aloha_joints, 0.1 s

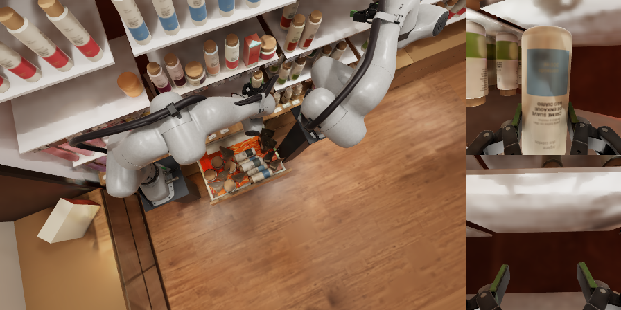R joints -55 -75 -17 -173 41 122 102, 246 -680 393, 85 0 -53, -1 100 -1, 91. L joints -106 41 26 -108 104 132 26, 248 -219 133, 85 -47 -23, 47 88 -6, 58. Camera -318 148 1120, 23 -9 -97, -38 -92 -1
[-1.857, 0.709, 0.453, -1.881, 1.816, 2.312, 0.458, 0.64, -0.967, -1.312, -0.290, -3.018, 0.714, 2.124, 1.784, 1.00]

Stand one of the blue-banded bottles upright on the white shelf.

[-1.778, 0.816, 0.445, -1.731, 1.820, 2.378, 0.480, 0.22, -0.967, -1.312, -0.290, -3.018, 0.714, 2.124, 1.784, 1.00]
